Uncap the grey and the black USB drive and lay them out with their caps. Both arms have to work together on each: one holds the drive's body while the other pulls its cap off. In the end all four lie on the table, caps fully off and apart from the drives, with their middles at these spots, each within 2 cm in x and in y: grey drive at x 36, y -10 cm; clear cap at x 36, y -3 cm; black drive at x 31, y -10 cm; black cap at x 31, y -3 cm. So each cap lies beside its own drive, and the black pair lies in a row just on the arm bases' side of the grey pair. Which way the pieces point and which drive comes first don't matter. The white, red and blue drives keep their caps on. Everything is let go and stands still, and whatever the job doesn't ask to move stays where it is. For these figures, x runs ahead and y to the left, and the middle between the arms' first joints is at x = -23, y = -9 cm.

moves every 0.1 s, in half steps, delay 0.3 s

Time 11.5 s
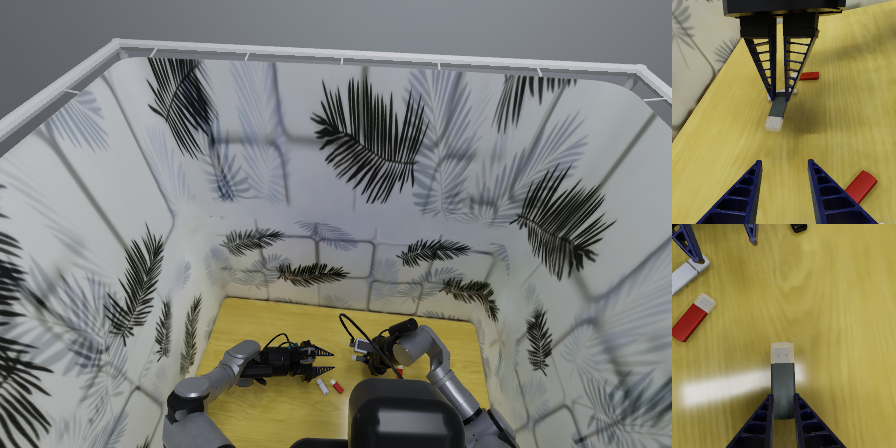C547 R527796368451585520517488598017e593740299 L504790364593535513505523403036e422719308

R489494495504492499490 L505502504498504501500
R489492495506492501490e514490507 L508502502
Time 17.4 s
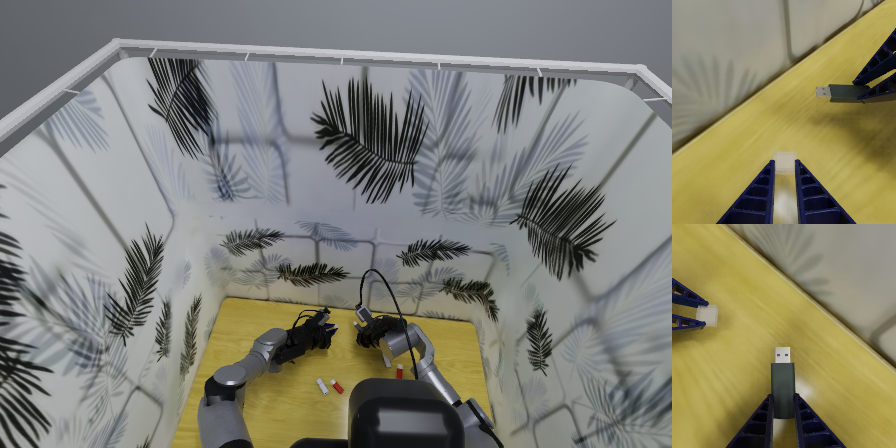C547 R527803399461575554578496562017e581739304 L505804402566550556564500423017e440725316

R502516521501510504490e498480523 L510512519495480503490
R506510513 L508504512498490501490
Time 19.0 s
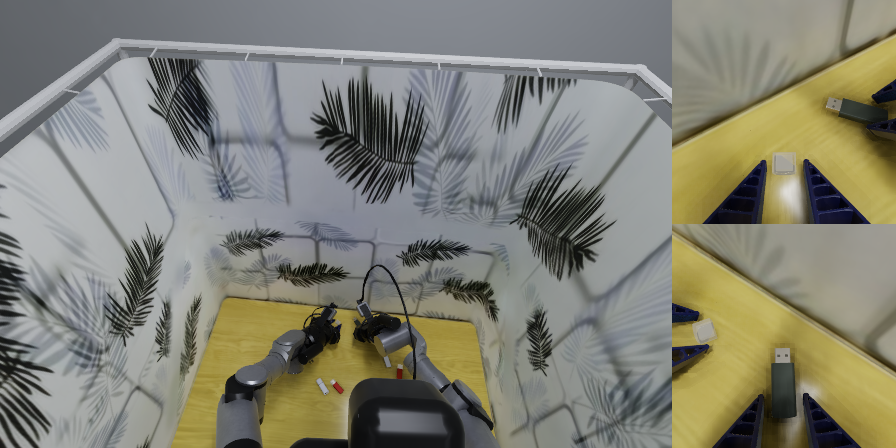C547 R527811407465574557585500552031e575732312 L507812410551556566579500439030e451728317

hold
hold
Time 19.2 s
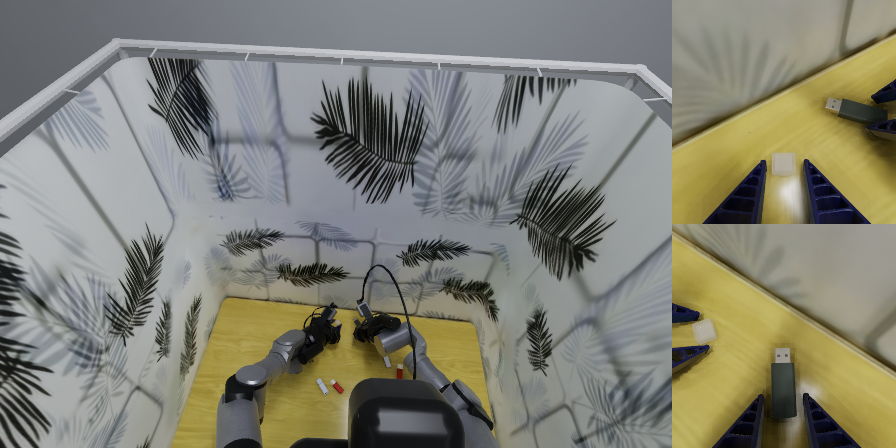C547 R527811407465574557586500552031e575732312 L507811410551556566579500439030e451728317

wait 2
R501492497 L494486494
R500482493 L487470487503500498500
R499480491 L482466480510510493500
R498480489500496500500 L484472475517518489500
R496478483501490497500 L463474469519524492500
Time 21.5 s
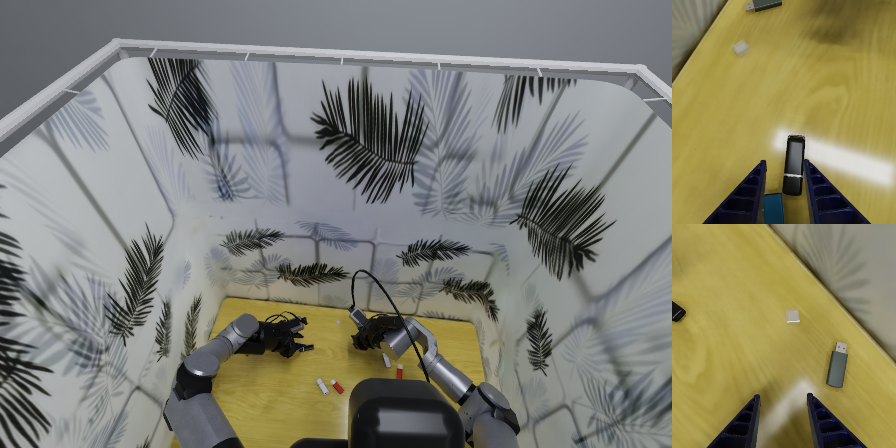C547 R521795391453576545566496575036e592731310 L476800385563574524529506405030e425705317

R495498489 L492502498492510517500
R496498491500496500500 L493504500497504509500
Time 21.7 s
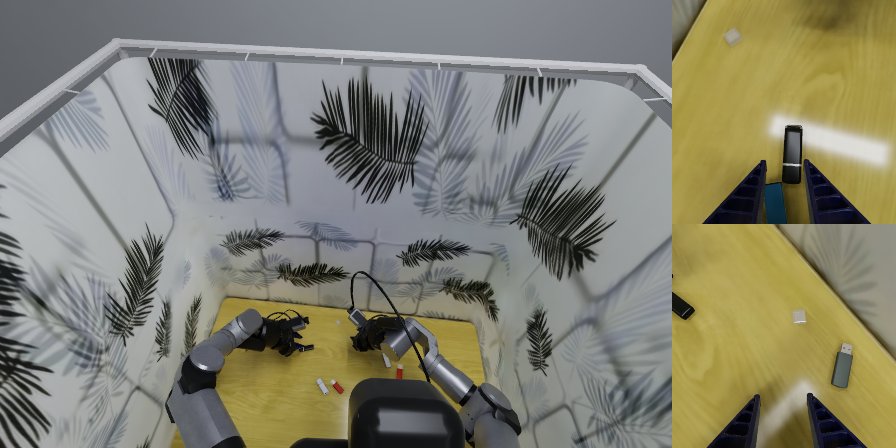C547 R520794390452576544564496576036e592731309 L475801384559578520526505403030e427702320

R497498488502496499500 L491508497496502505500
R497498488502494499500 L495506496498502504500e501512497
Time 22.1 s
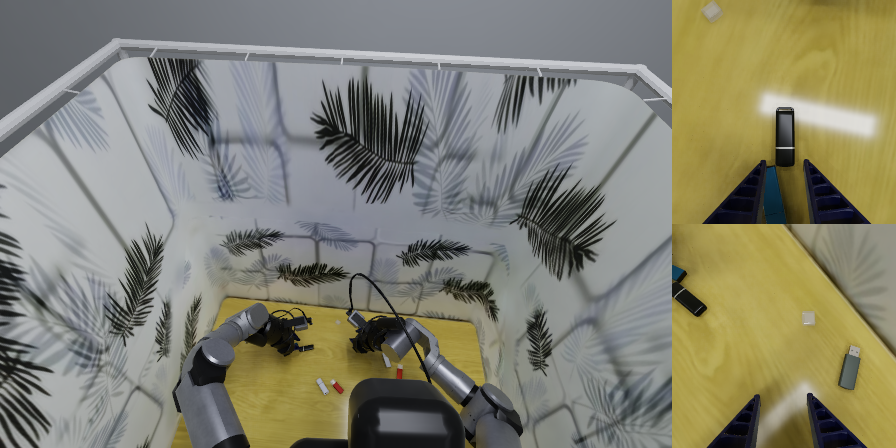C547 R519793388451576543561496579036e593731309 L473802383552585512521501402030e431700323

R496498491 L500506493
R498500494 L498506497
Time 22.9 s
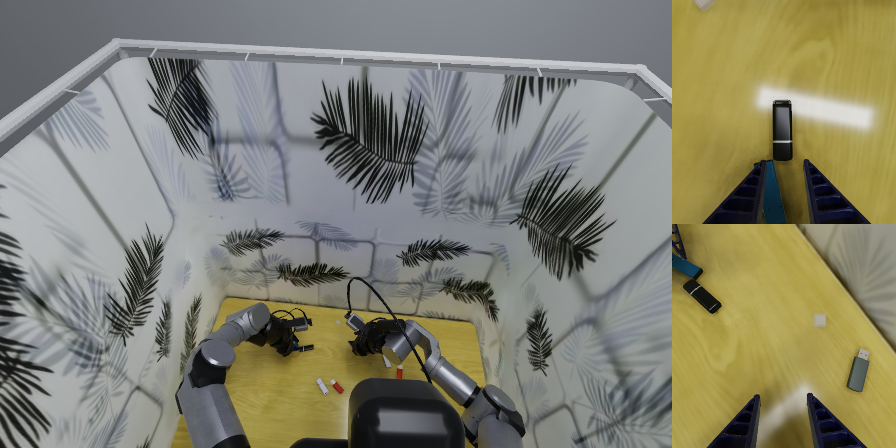C547 R518792385449575541558495581036e595731308 L472803382550586510519500402030e432702323

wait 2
L504514502
L505530504
L504532502
L499526506
L499518506
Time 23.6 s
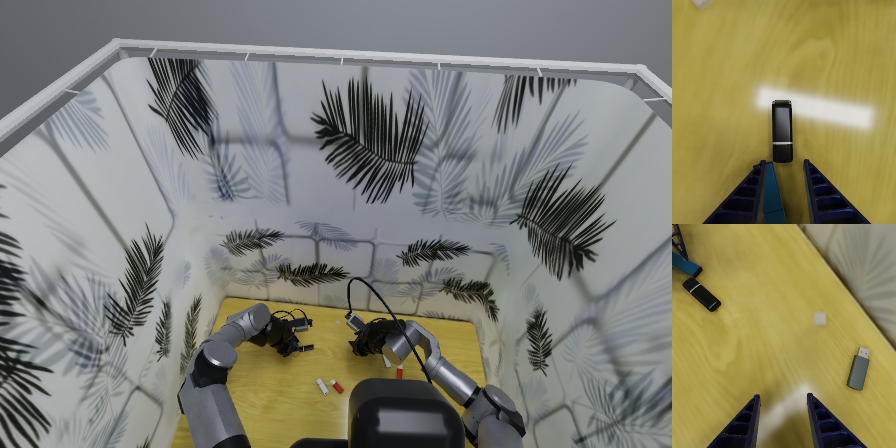C547 R518793385449576541558495581036e595731308 L473805382550586510519500402030e433704323

L499516503
L498512501
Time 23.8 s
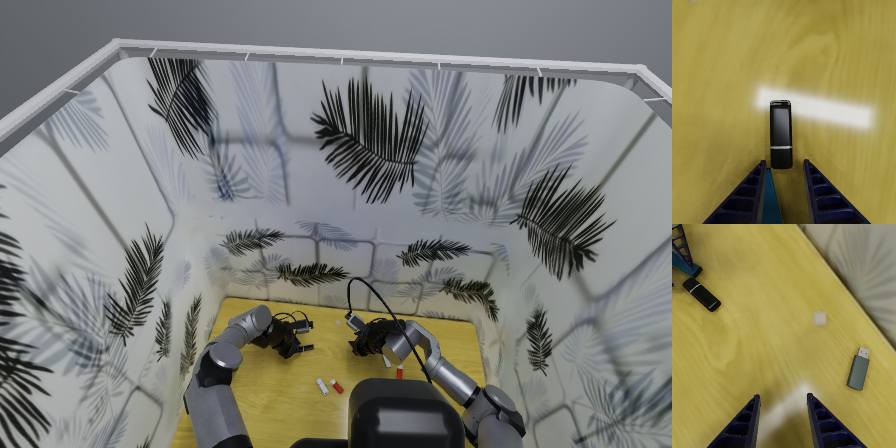C547 R518793385449576541558495581036e595731308 L473808382550586510519500402030e435707323

L500508500
L498504501499500503470
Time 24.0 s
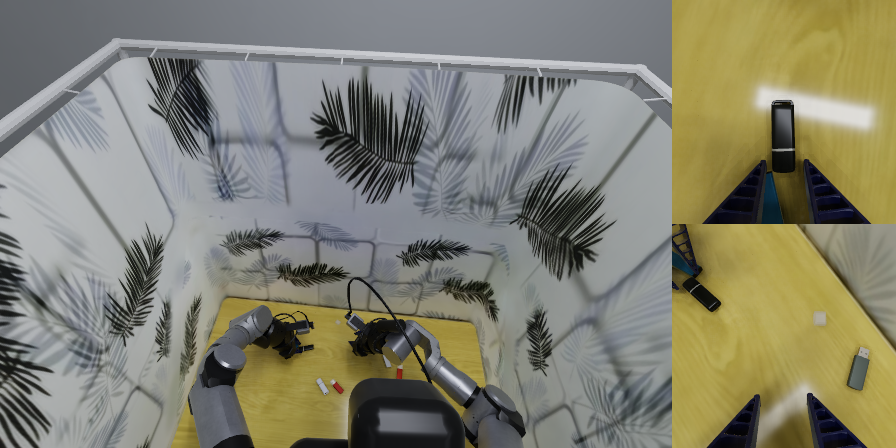C547 R518793385449576541558495581036e595731308 L473810383550586510519500402030e437709323

L500502500499500503470
L499498503500500500483
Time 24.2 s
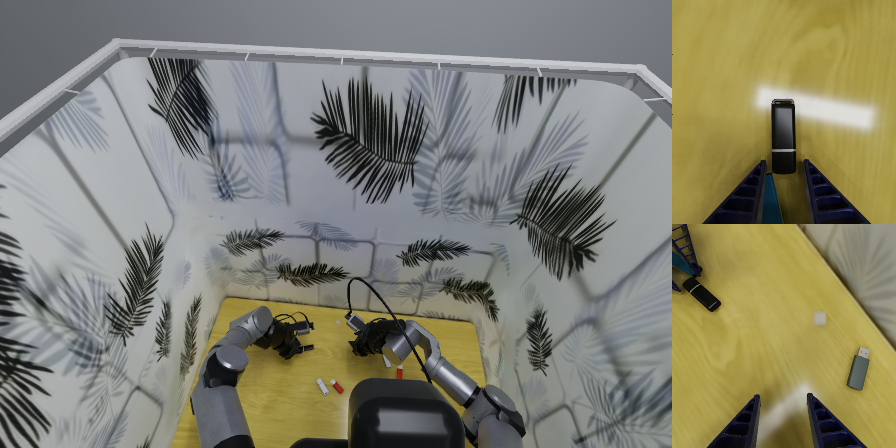C547 R518793385449576541558495581036e595731308 L473811383550586510519500402030e438710323

L499498503500500500483
L498500501500500500483
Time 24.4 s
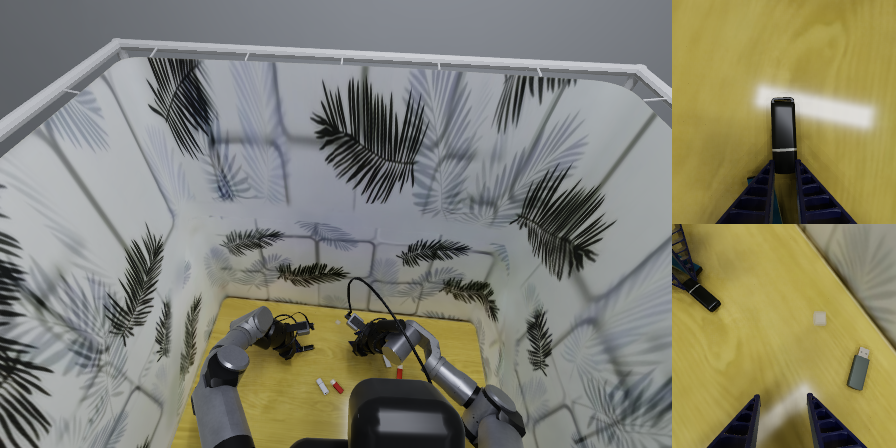C547 R518793385449576541558495581036e595731308 L473812383549587509519500402017e438710323

R494496494500488500500 L503486498
R488492486501478502500 L505470497
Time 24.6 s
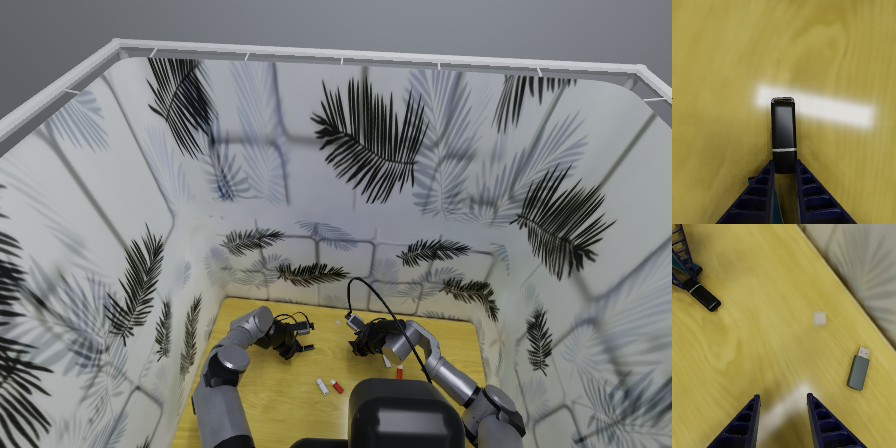C547 R518793385449576541558495581036e595731308 L473811383549586510519500402017e438710323

R485486484502474503500 L515458497504504492490
R482484476504470502500 L522456493506508487490
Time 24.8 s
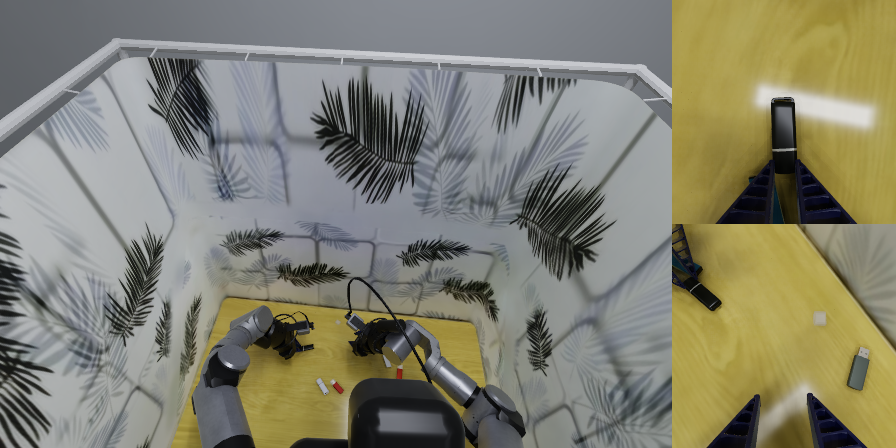C547 R517793384447576539555495584036e595731309 L473811382549587509519499402017e437709323

R480478473507468503500 L532460486505512482490
R477476469508468504500 L538464482507516481490
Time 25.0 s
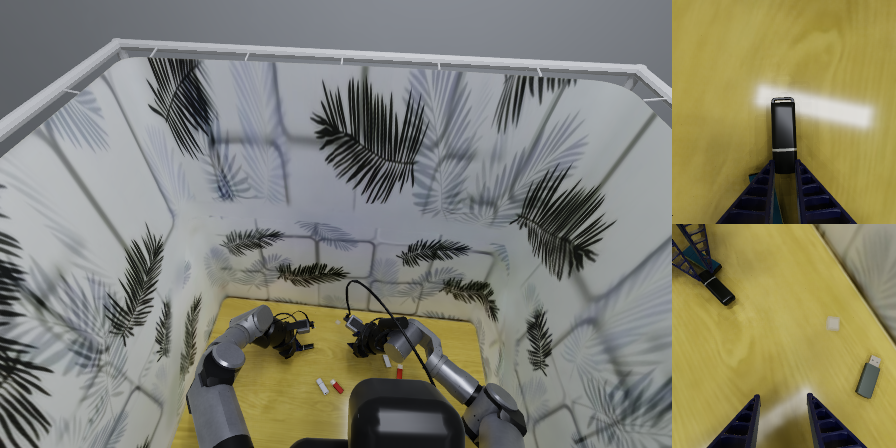C547 R516792383444575535549495587036e596730309 L474808382550586510519500402017e435707323

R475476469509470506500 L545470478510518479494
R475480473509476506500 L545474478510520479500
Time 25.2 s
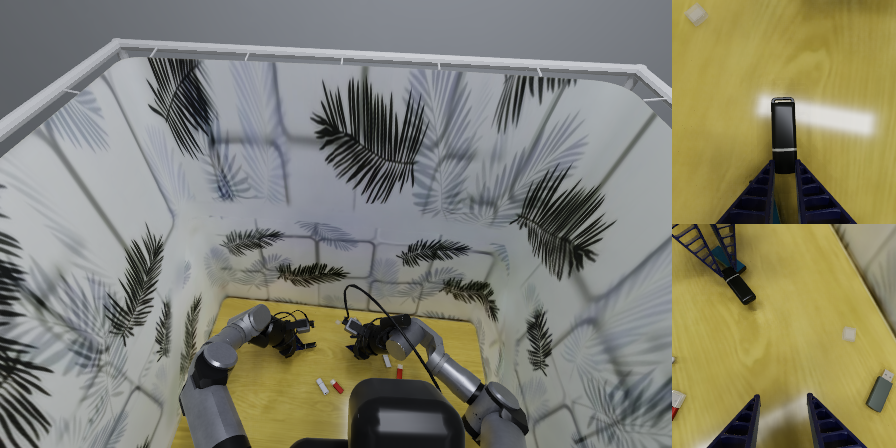C547 R514790380440574530538494592036e597729310 L476803382555583510516502401012e432705322

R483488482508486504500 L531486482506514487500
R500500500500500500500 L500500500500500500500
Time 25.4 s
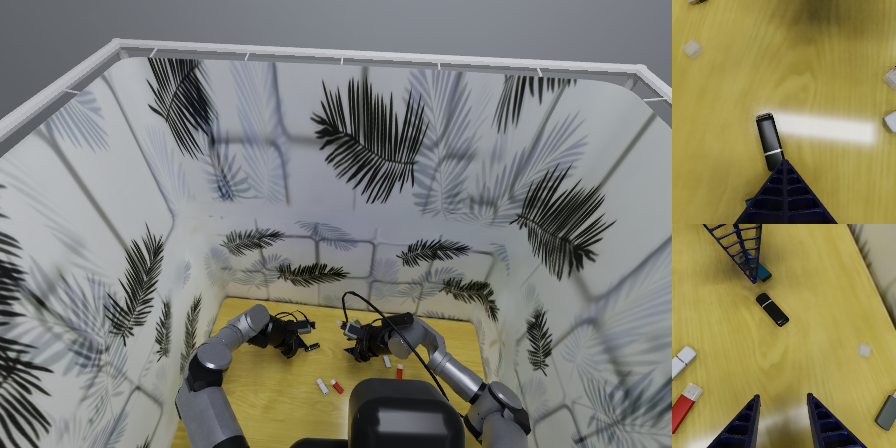C547 R511788376435572524527492596036e598729310 L480800380561579509509504401000e430704321

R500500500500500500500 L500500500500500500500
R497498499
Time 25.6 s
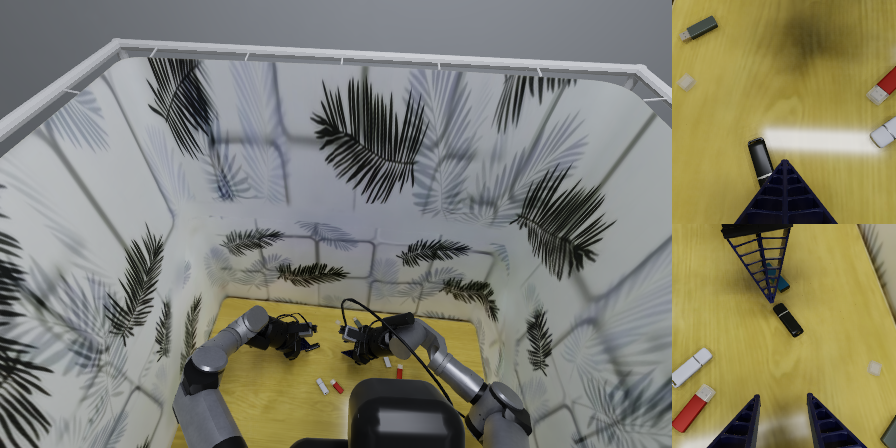C547 R509786374432570521520490597036e598729309 L485798378566575507503507400000e428705320

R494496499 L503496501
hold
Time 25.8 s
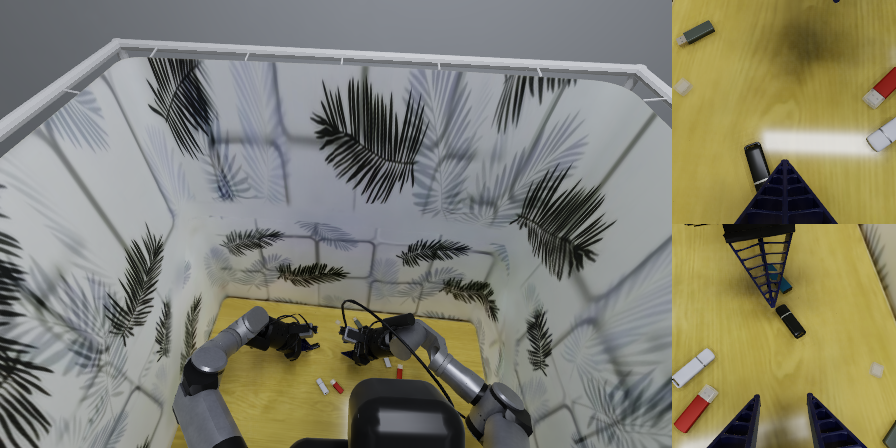C547 R509786373432570521520490597036e599729309 L485798377566574507503507400000e428705320

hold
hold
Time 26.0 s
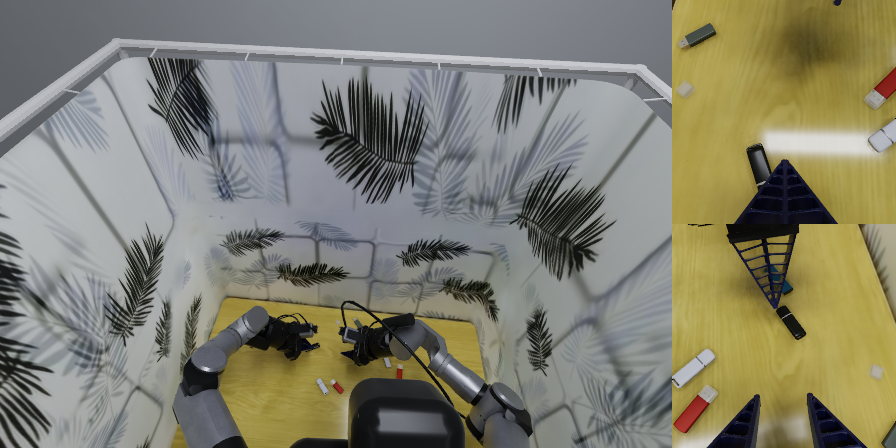C547 R509786373432570521519489598036e599729309 L485798378567574507502507400000e428705320

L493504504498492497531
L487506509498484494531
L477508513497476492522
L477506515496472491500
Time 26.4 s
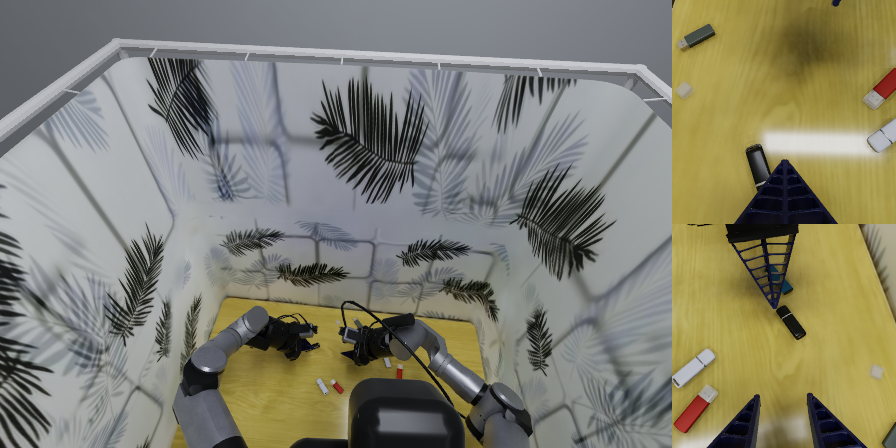C547 R509786373432570521519489598036e599729309 L485798378567574507503507400004e428705319

L478510514495474492500
L483512511495478492500
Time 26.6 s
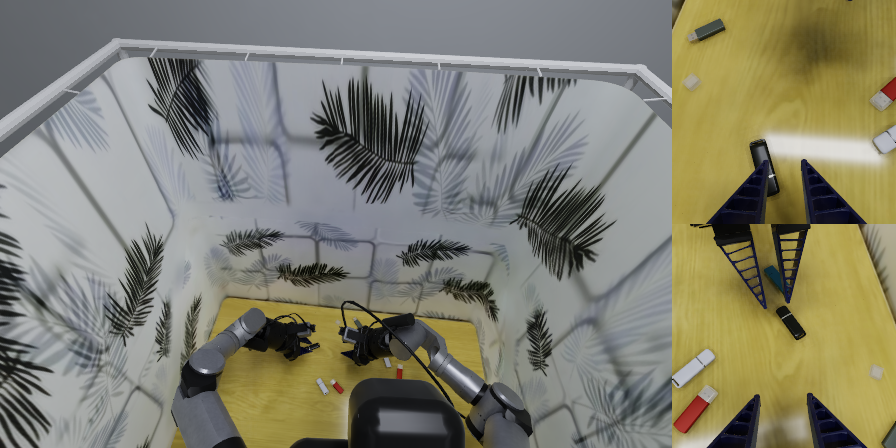C547 R509786373432570521519489598036e599729309 L483798379568572511510506401028e427706318

L485510510498482494500
L492512505498488497500
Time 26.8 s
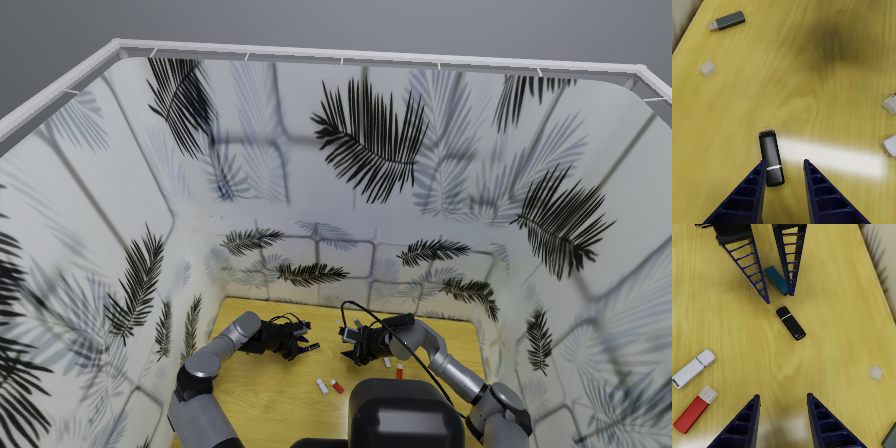C547 R509786373431570521519489598036e598729309 L481799380569570517520504402030e425708316

L497510502498492497500
L497510502499494498500
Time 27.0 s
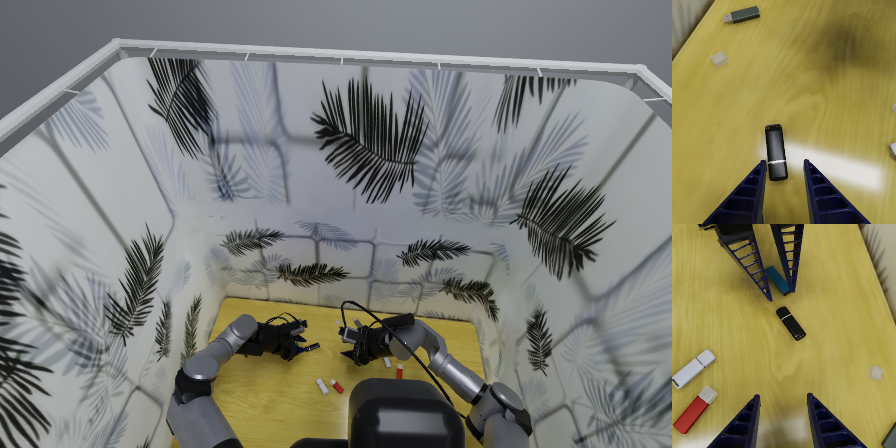C547 R509786373431570521519489598036e598729309 L480800381570568521527502404030e424709315

L495512503499494498500
L496512505501494497500
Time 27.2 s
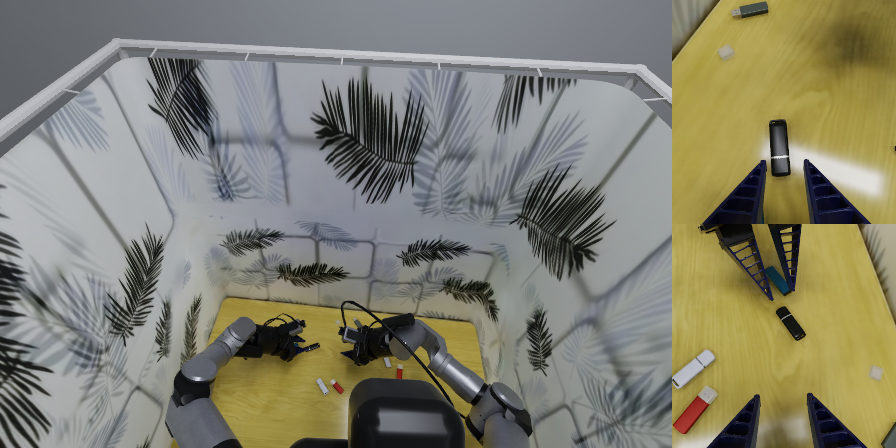C547 R509786373431570521519489598036e598729309 L479801382570568523531501405030e424710314

L497512502499494498500
L497508502
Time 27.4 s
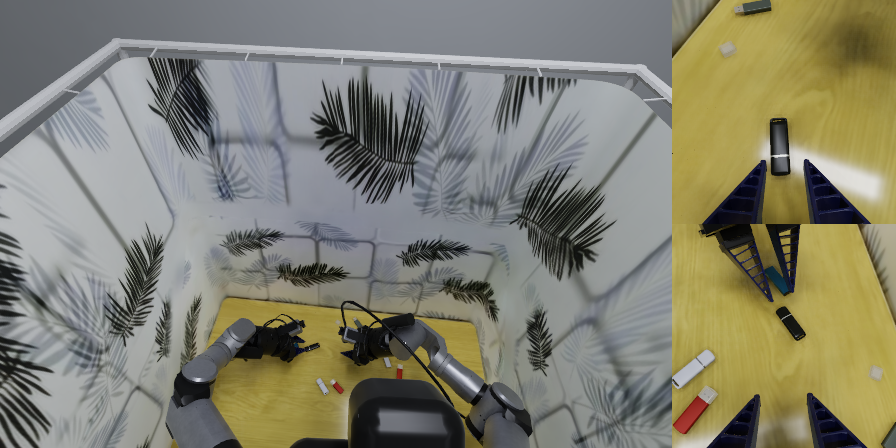C547 R509786373431570521519489598036e598729309 L479802382570567524533500405030e424711314

hold
hold
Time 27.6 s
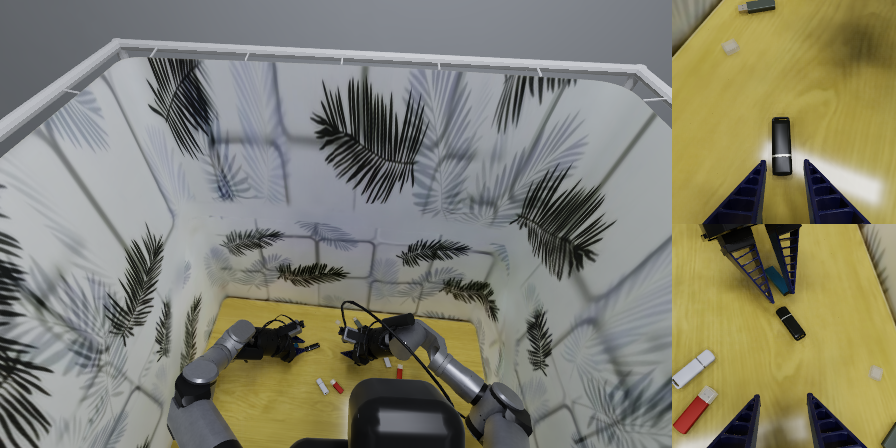C547 R509786373431570521519489598036e598729309 L478804382570567526535500406030e424712314

hold
hold
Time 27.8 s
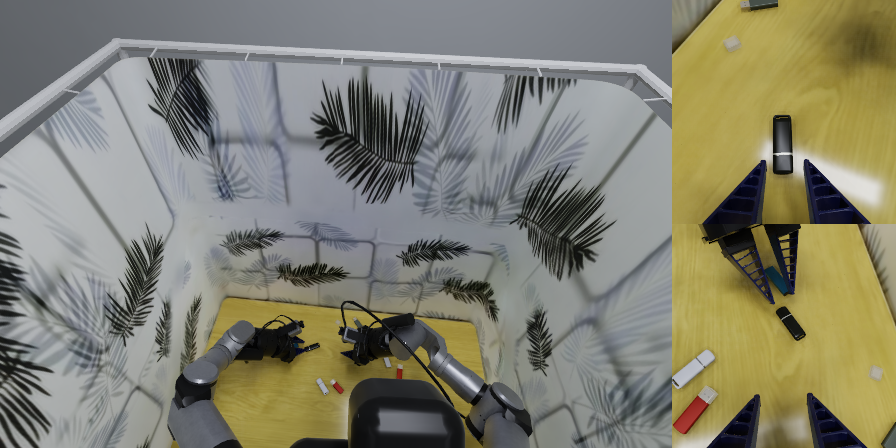C547 R509786373431570521519489598036e598729309 L478804382570567526535500406030e424712314

L503514501
L506528501
L506530501
L501524504
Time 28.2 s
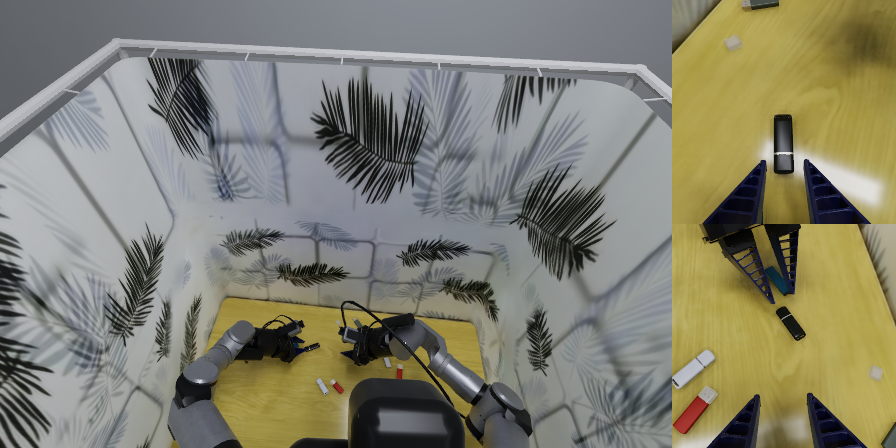C547 R509786373431570521519489598036e598729309 L478804383570567526536500407030e425713314

L499516503
L499514503
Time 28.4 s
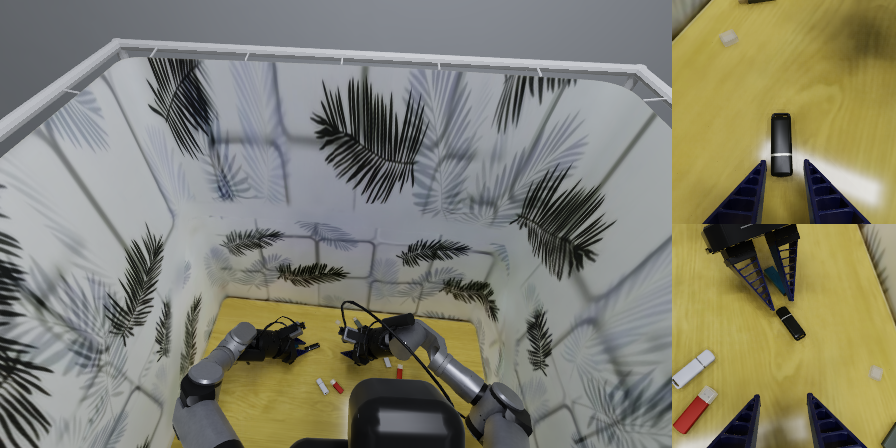C547 R509786373431570521519489598036e598729309 L479808382570567526535499407030e427716314

L499510503
L500508500
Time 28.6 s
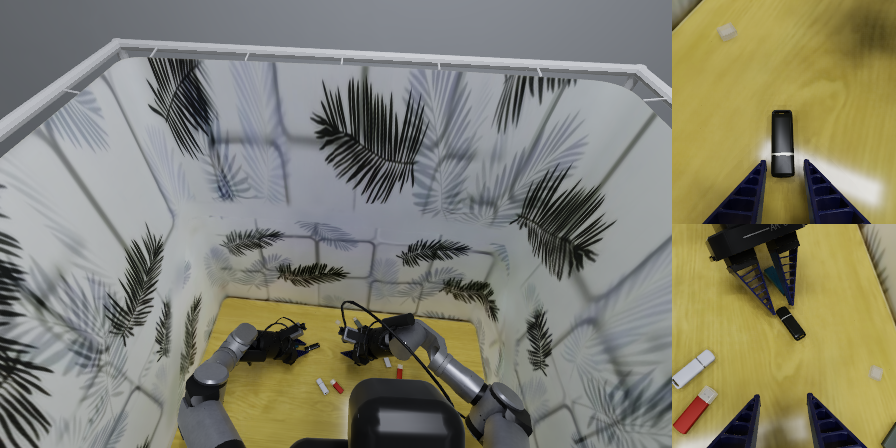C547 R509786373431570521519489598036e598729309 L479810383570567526536499407030e429718314

L500504500502500499470
L500502500502500499470
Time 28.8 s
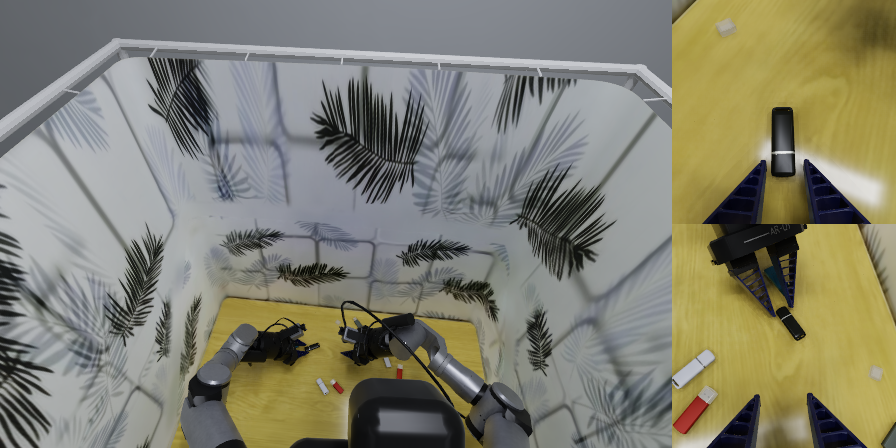C547 R509786373431570521519489598036e598729309 L479811383570567526536499407030e430719315

L500500500500500500483
L500500500500500500483
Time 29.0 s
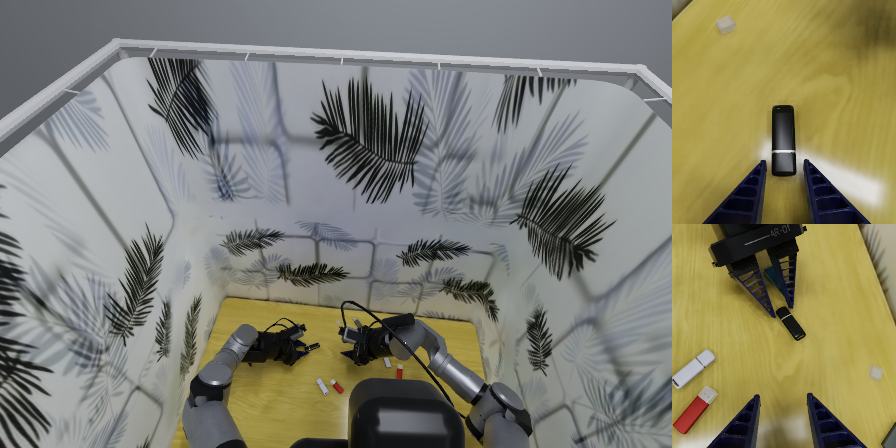C547 R509786373431570521519489598036e598729309 L479812383570567526536499407024e431720314

L500500500500500500483
R502498499497506499500 L503480498500502500490
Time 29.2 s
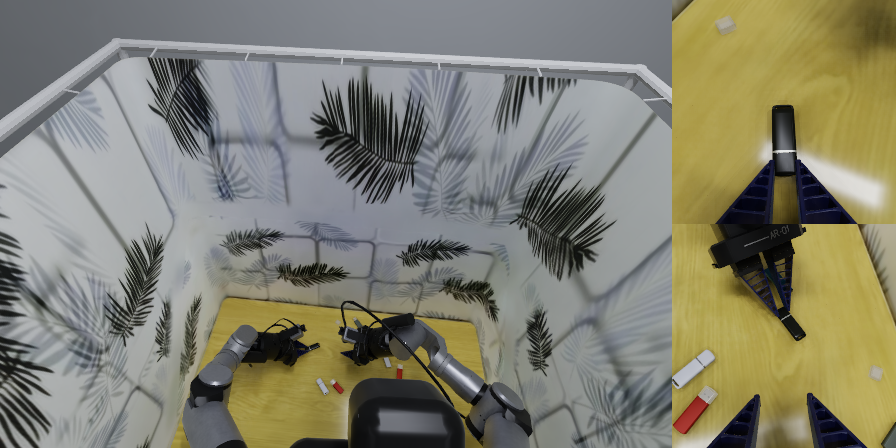C547 R509786373431570521519489598036e598729309 L479812383570566527536500407018e431720314

R503496498493510497500 L507460496499504498490
R507492493494508494500 L525442491502516492490
R510488493496504493500 L540440481503524486490
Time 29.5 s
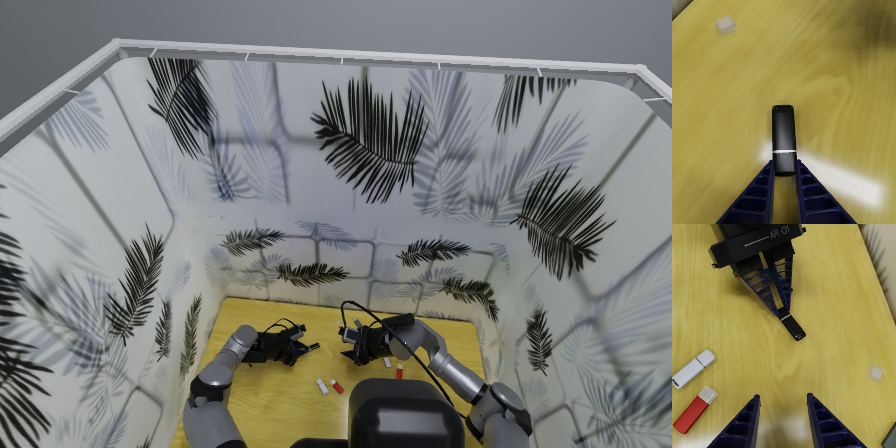C547 R509785374432570522521490597036e598729309 L479811382570567526536499407018e429718314

R506492494497502495500 L530458487502516492490
R507494496501494494500 L534466487507516493490
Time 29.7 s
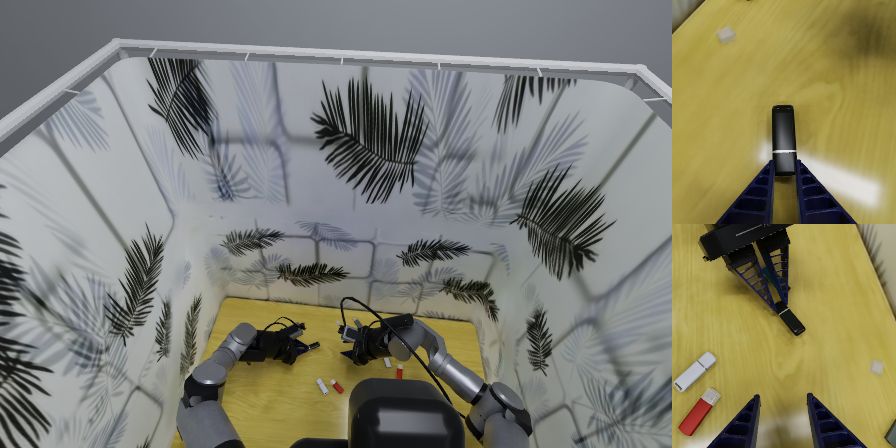C547 R509785373433571522524492597036e599728309 L480807382571566524533498406018e428716314

R507494493503486493500 L543468479511522491490
R507492496501488494500 L539472479508520490490
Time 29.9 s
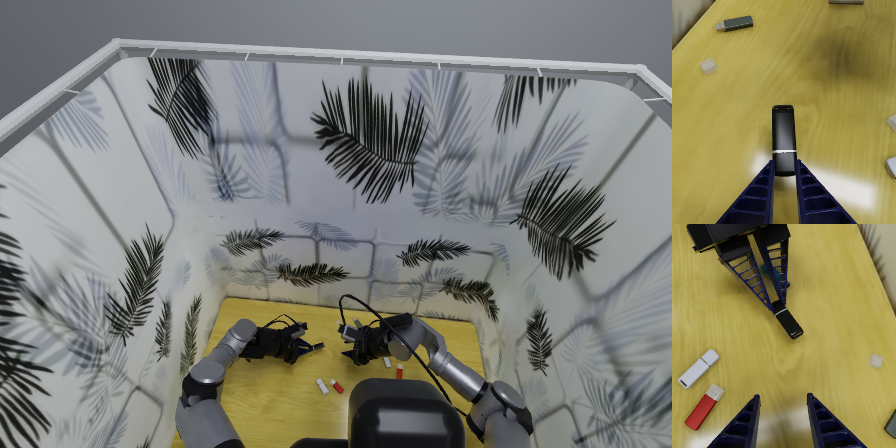C547 R510784372435573522525493597036e599727310 L484801380576562518525498403018e427715315

R503498498504486495500 L531480482509516492490
R502504499506484494500 L529482486510516493490
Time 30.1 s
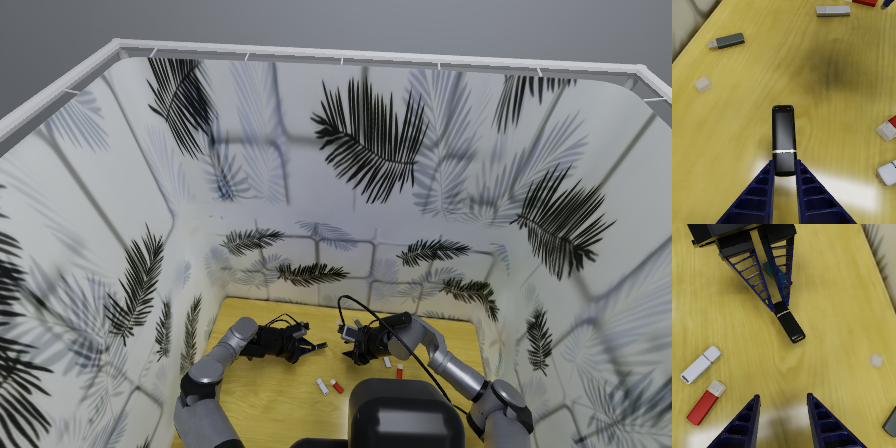C547 R510783372436574520521492597036e599727311 L487798378578560516520500402018e427714315

R502506499504486495500 L526484485508514495490
R499502498502488496500 L519486490507510496490
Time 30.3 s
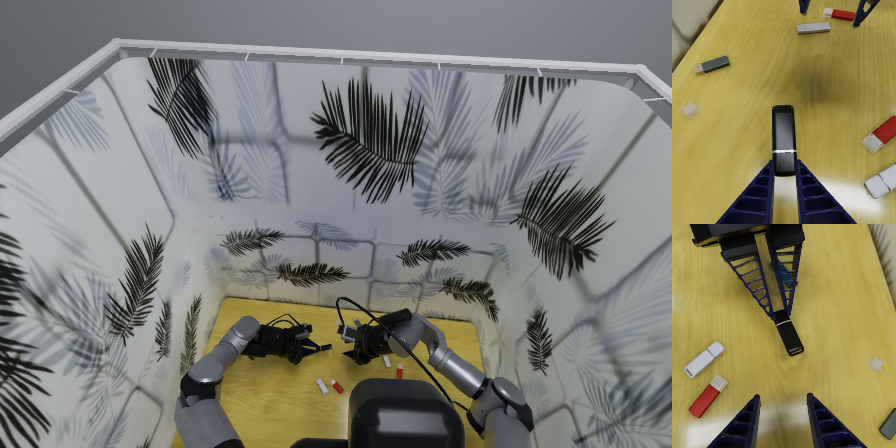C547 R510782371436575518516490598036e599725312 L491796376581557512513503401018e427714315

R501502497501492497500 L513490494505506497490
R499504498 L508492495505506497490
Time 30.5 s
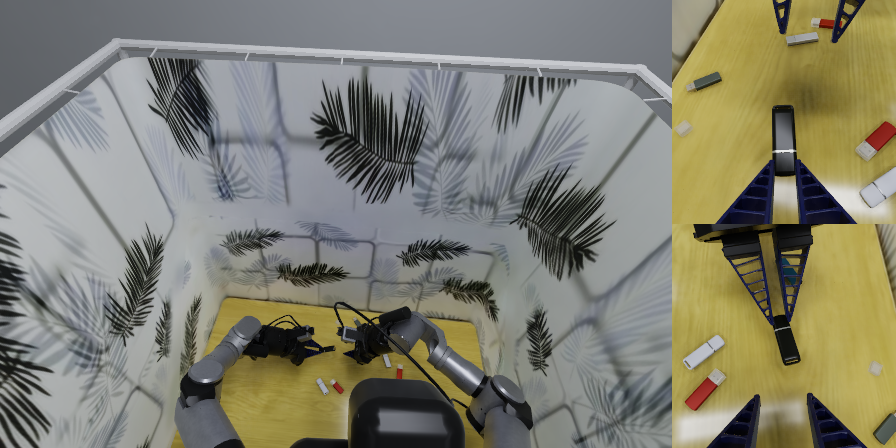C547 R511783371436575516511488599036e598725312 L494794375583555510508506400017e427714315

R499506498500498500500 L508492495505506497490
R496506498502496499500 L510492493505506497490
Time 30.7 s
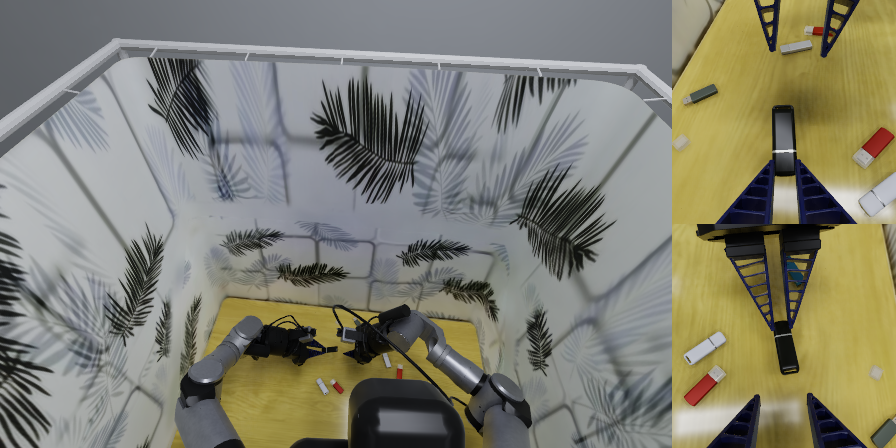C547 R510783371436576514507487599036e598724313 L495793374584553509505508400017e427714315

R496504498 L510492493505506497490
R497504499500496500500 L510490493505506497490
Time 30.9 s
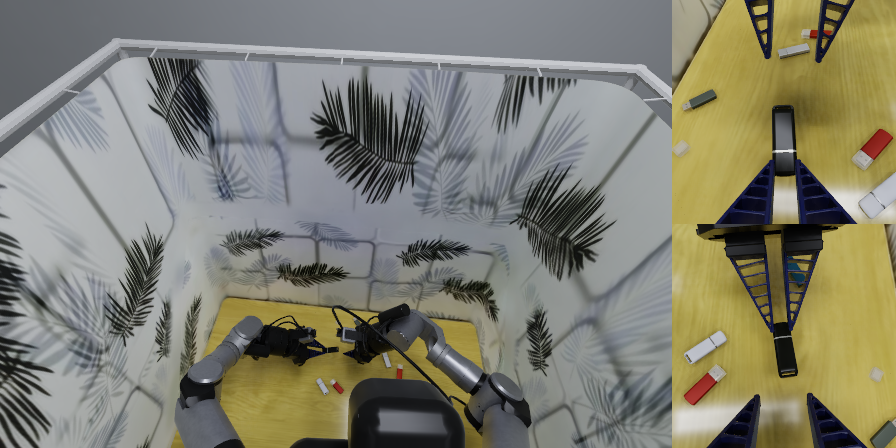C547 R510783371436576514505487599036e597724313 L496792374585552508503510401017e427714315

R500504500 L510490493506506498490
L507494496
